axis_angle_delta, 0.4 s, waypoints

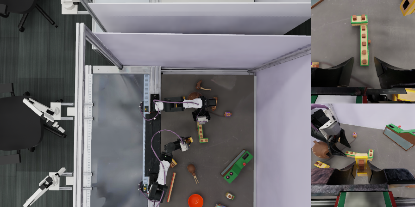R 256 74 155, 93 32 -18, 32 -95 -3, 31. L 341 208 57, 9 -85 -52, -100 -9 -1, 67. Camera 56 289 2009, -3 2 -100, 100 1 -3

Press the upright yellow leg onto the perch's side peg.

right position: -0.2 1.8 -5.4; rotation: -0.46 0.84 -0.29 2.0; gripper: 0.0
left position: -0.2 0.1 0.0; rotation: -0.73 0.63 0.28 1.6; gripper: 6.8
